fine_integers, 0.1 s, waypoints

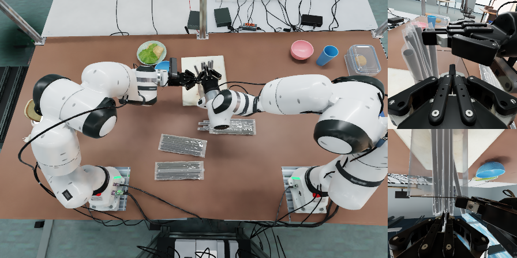R 547 -8 236, 97 18 -14, -18 98 -1, 9. L 503 18 190, 5 -98 -20, -98 -8 17, 0. Camera -54 28 1051, 31 3 -95, 0 -100 -3
54749,-794,23557,-1619,17023,1252,891,50251,1832,19009,14835,-11871,10219,0

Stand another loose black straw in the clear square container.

54451,-993,23666,-1614,17095,1270,2625,49941,2077,17523,14960,-11949,9957,20
